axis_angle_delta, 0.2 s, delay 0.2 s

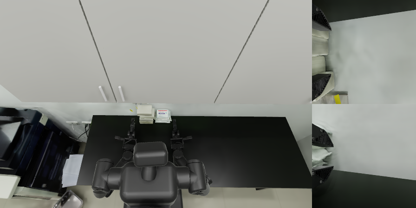R 534 -186 46, 99 5 -13, -13 -10 -99, 39. L 523 169 96, 100 -5 -1, 0 -9 100, 83. Camera -133 -37 1405, 53 1 -85, 1 -100 0

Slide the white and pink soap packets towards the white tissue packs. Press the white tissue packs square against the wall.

right position: 0.9 0.1 0.3; rotation: 1.00 -0.04 -0.06 5.4; gripper: 3.8
left position: 0.8 0.1 0.1; rotation: -1.00 -0.09 -0.02 5.0; gripper: 8.4
